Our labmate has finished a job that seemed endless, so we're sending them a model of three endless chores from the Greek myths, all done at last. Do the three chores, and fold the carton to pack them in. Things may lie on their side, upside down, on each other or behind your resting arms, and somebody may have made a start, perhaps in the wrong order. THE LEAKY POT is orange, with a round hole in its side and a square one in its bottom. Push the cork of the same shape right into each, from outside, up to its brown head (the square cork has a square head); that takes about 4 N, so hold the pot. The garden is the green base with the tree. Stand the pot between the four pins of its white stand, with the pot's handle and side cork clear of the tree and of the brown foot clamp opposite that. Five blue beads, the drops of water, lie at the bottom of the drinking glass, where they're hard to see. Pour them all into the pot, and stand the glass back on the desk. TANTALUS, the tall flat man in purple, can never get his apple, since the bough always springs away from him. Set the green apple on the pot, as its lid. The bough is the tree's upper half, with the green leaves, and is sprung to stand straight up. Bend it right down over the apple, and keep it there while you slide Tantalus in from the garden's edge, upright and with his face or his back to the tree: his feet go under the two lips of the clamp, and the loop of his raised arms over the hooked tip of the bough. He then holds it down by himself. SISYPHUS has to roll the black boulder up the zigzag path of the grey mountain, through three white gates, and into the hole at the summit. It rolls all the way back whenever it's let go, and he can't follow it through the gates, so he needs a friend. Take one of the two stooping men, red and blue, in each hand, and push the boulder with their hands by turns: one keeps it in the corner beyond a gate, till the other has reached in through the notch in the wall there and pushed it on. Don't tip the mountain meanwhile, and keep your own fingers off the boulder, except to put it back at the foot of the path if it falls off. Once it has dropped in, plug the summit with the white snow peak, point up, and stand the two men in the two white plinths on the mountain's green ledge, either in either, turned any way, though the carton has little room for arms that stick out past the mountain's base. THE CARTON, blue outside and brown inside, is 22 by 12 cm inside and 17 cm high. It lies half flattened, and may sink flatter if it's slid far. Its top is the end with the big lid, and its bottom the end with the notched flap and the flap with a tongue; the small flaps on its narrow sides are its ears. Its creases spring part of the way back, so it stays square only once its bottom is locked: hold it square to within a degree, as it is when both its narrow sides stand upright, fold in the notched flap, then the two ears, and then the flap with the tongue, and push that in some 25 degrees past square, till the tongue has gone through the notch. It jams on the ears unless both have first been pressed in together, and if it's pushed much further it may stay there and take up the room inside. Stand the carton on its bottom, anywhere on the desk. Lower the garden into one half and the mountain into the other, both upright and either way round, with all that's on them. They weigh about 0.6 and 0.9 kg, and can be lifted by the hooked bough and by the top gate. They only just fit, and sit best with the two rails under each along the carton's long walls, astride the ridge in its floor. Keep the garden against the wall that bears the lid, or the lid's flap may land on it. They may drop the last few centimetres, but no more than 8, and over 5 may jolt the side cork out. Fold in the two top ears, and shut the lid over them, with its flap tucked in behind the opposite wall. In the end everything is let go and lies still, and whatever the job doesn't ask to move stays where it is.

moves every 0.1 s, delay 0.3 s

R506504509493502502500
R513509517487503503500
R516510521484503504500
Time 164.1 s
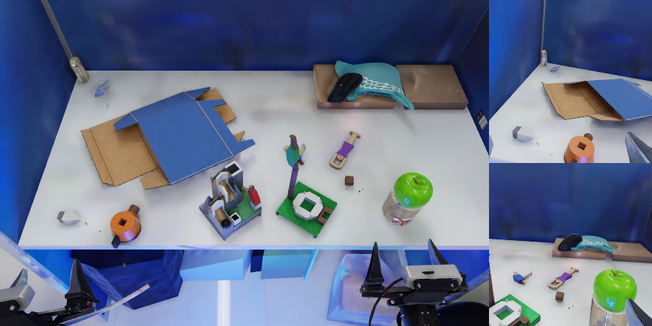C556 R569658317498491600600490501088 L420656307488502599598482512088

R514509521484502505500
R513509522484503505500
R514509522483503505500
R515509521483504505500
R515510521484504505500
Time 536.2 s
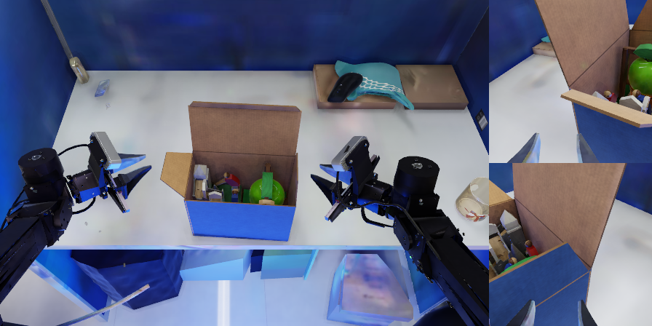C556 R535658354427529562565498576027 L453662363582517555553511416024

R497508496496498501500 L504524487486504498500
R497508496496498501500 L505524487486504498500
R497508496496498501500 L505524487486504497500
R497508496497498501500 L504524487487504497500
R497508496497498501500 L504524487487504497500
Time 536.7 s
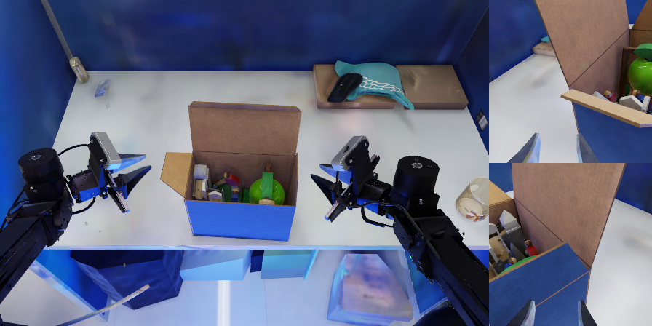C556 R535658354427529563565498576027 L453662363582517554553511416024

R498507496497498500500 L505525487486504497500
R498506496497498500500 L505525487486504497500
R498506496497498501500 L505525486486504497500
R497505497497498501500 L505525486485504497500
R497505497498498501500 L505525487485504498500
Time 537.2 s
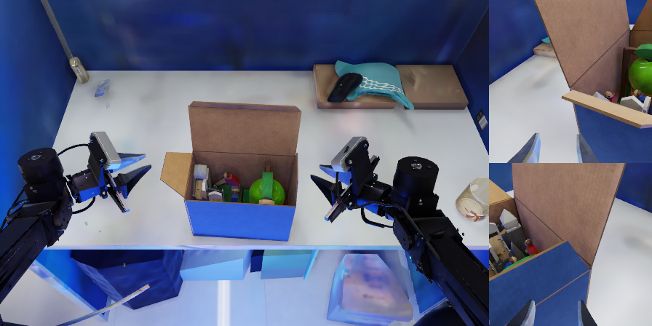C556 R535658354427529562565498576027 L453662363582517555553512416024

R497505497498498500500 L505525487485504498500
R497505497498498500500 L505524487486504497500
R498505496497498501500 L504524487487504497500
R498505497497498501500 L504524487487504498500
R498505496497498500500 L505525487486504498500
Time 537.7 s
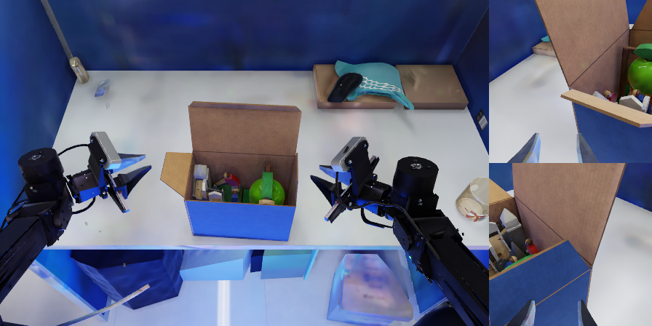C556 R535659354427529562565498576027 L453662363582517554553511416024

R497505496498498500500 L505525486485504497500
R498505497498498501500 L505525487486504497500
R498505497 L505524487486504497500
R498505497498498501500 L505524487486504497500
R497506496497498500500 L505525486486504497500
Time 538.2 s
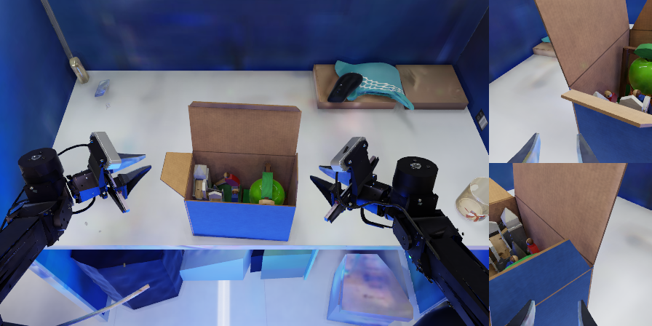C556 R535659353427530562565499576027 L453662363582517555553512416024

R497506496497498500500 L505525486486504498500
R498506496497498500500 L511527486484505497500
R498505497 L517528486483505497500
R498504497 L518529486483504497500
R498504497 L512528487484503498500
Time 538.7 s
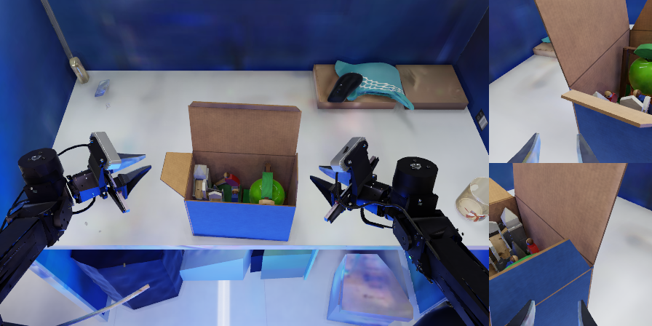C556 R535659353427530562564499576027 L453662363582517555553512416024

R498505497 L509529488484503498500
R498505497 L510529487484504498500
R498505497 L512529487483504498500
R498505497 L512529487483503498500
R498505497 L511529487483503498500
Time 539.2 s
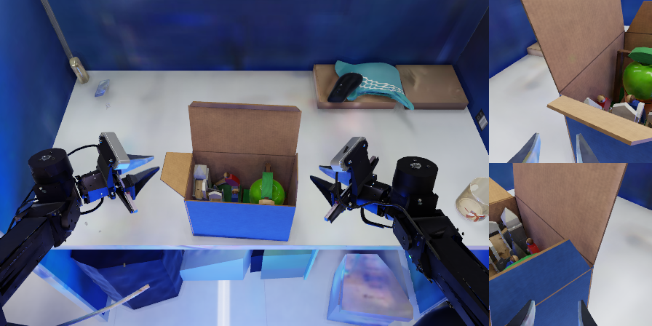C556 R535659353427530562564499576027 L457663362583517553552509415024

R498504497 L510529487484503498500
R499503498 L508529487485504498500
R500502499 L505528487485504499500
L504528487485503499500
R499502499 L504527487485503499500
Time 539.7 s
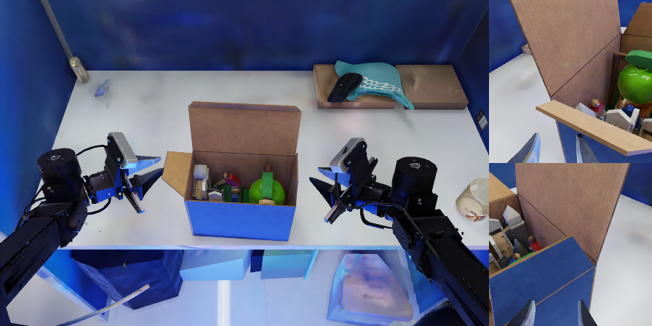C556 R535659353427531561564500577027 L460663362583518552552506415024

L504527487486503499500
L504527487486504499500
L504526487486504499500
L504526487486504499500
L504526487486504499500
L504526487486504499500
L504526487486504499500
L503522488488503499500
L502515491491502499500
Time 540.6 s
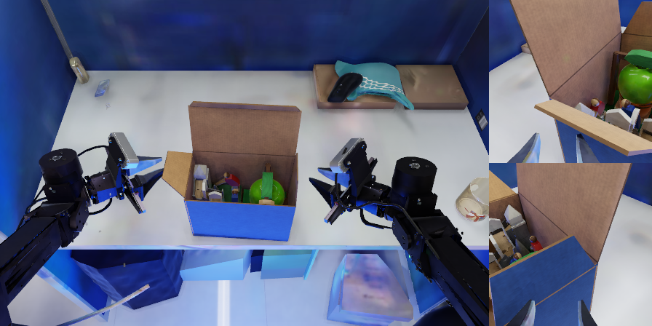C556 R535660353426531560563500577027 L461664362584518552552505415024

L502509494494501499500
L502508495495501499500
L501508495495501500500
L501507496495501500500
L501507496495501499500
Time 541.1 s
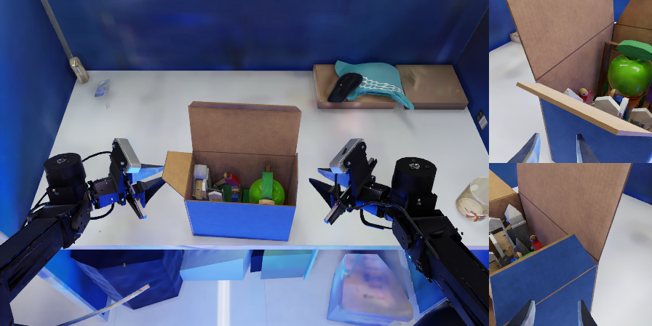C556 R535660353426531560563500577027 L461669360585521549550498413024

L501506496496501499500
L501506496496501499500
L501506496495501500500
L501507496495501500500
L501507496495501499500
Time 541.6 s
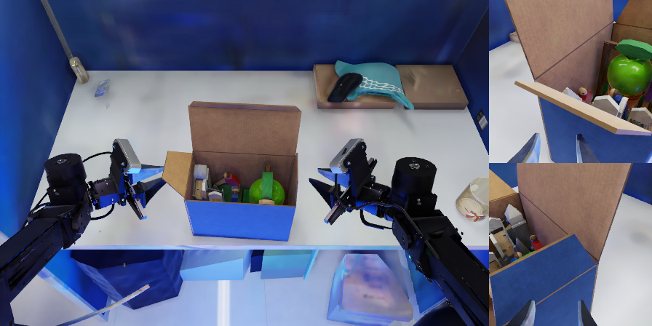C556 R535660353426531560563500577027 L461669360585521548550498413024

L501506496496500499500
L501506496496500500500
L501506496495501500500
L501506497495501500500
L500505497496500500500
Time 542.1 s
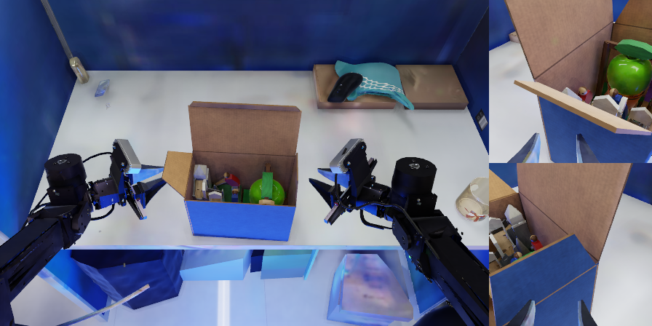C556 R535660353426531560563500578027 L462669360585521548550498413024

L500506496496500500500
L500506496496500500500
L500506497496500500500
L500506497496500500500
L500505497496500500500
R491499501499500499500 L505495496497500501500
R482499502498500498500 L511486496497499503500
R478499504497501496500 L516481495496499505500
R480500505496502495500 L518484494494499507500
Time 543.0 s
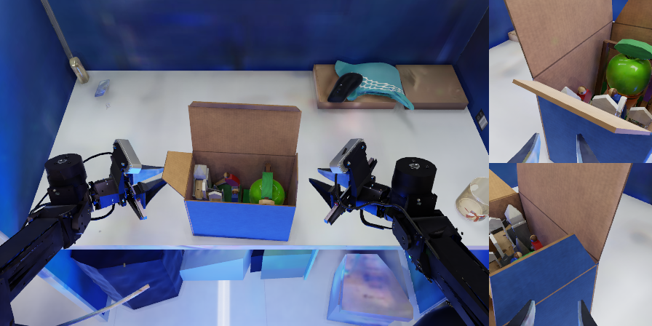C556 R534660353426531560563500578027 L462669360585522548550497413024

R481504505495502495500 L522493491492500509500
R481506504495501495500 L525500489491500510500
R482509504494501494500 L526509488489500511500
R484512503493501493500 L525515488489500512500
R487516502493501492500 L522522490489500513500
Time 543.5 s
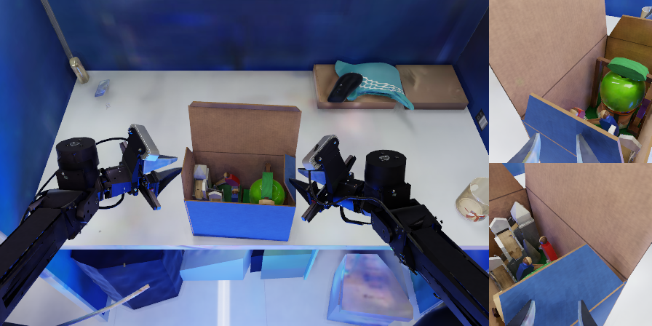C556 R524661353428540557563500578027 L471660359582530548551500414024

R490519501493501492500 L518529491489500513500
R493517501494501493500 L512533492489500512500
R495515501495501494500 L509534493489500512500
R499510500497501497500 L504527493491500508500
R501506500 L500519493493500505500
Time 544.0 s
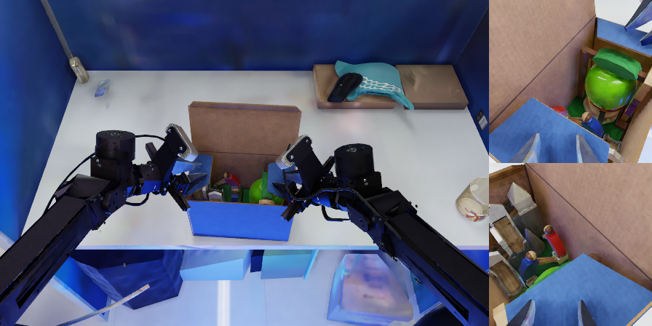C556 R517667354434552553563500578027 L482664358575548545551500414024

R505491497 L494499492495500503500
R508477494 L490485489495500503500
R513465498503497501500 L494476483496494502500
R516460505507493503500 L499474478497488501500
R519465511510489505500 L503484479496486501500
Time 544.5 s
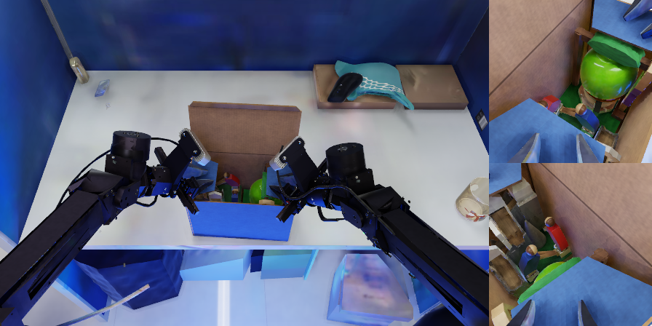C556 R516668354436557551563501578027 L484667357572556541550499414024

R518468513512487506500 L504495483495486501500
R518471515513486507500 L502500487495486501500
R517469515514486507500 L502499487496486501500
R514472515514486507500 L503497487497487501500
R511476514514486507500 L503497487497487501500
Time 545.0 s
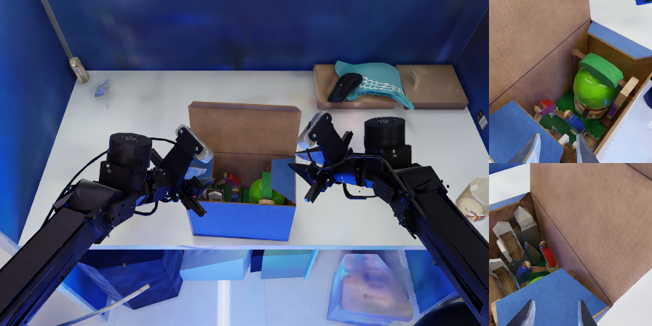C556 R525653358426545549553496585027 L485656350564556552563500422024

R508482513514486507500 L502498487497487501500
R506484512515486508500 L501498487497487501500
R503486512515486508500 L501498487497486501500
R503487512515486507500 L501499486496486502500
R502489511514487506500 L500500487496487502500
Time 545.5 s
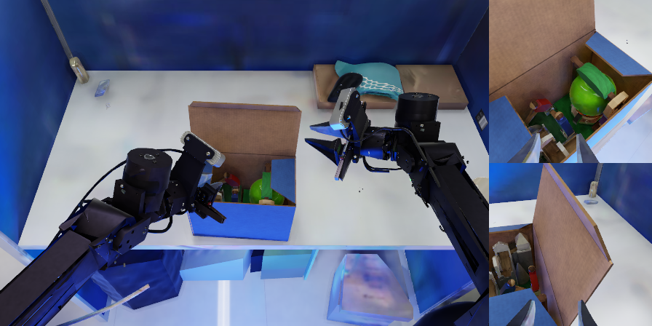C556 R531644366413529540538486592027 L489652345555555562575500434024

R502490508512489506500 L498500489497489502500
R501492506510491505500 L497500491497490502500
R501492504506495503500 L496502494497493502500
R502493504505496502500 L496503495497494502500
R502493505506495503500 L497504494498494503500
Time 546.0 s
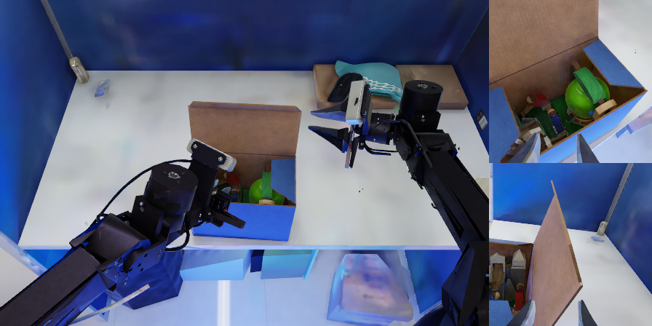C556 R532641372403510524520471593027 L492648340544555571586499448024

R503495506506494504500 L498503493498493503500
R502494506506494504500 L498503493497493503500
R502494504505496502500 L496505495497494503500
R501494502 L495507496497496503500
R501494501 L494508498498498503500
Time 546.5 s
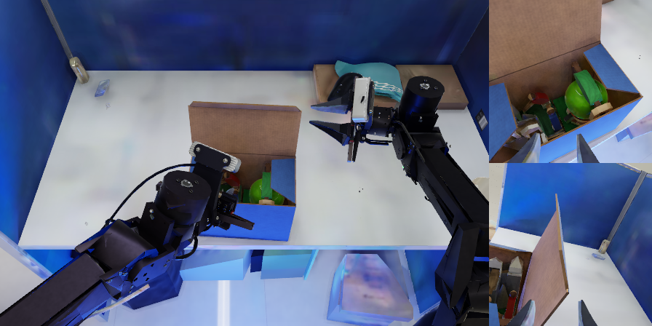C556 R532640374401502516514463592027 L494646337538555574589499455024

R501497501 L495508498498498503500
R501497501 L495507498498498503500
R501497501 L495507498498498503500
R501497501 L495507498498499503500
R501497502 L495507499498499503500
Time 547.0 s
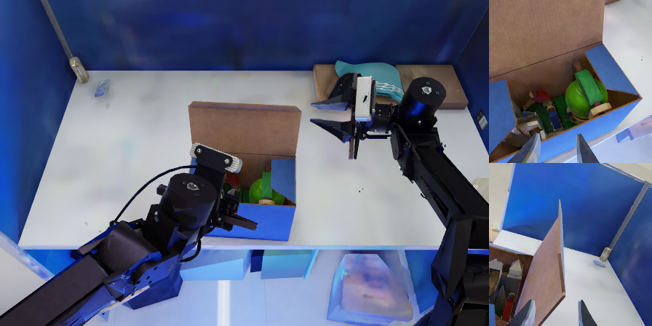C556 R532639375401501512511460591027 L494646337536555575590499457024

R501497502 L495507498498499503500
R501498501 L496507498498499502500
R501499501 L496507498498499502500
R501499501 L496507498498499502500
L496506498498499503500
